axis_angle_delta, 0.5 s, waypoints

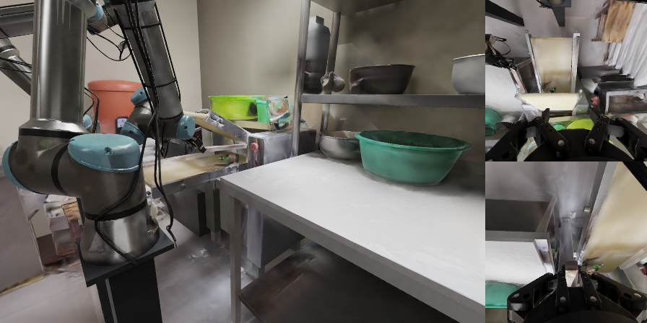R 392 15 158, 71 3 -70, -3 100 0, 25. L 375 362 487, 50 0 -87, -1 100 -1, 88. Camera -78 -794 378, 63 72 -29, 75 -66 0

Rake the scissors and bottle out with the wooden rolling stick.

right position: -0.7 0.6 0.2; rotation: 0.02 -0.28 0.96 2.6; gripper: 0.0
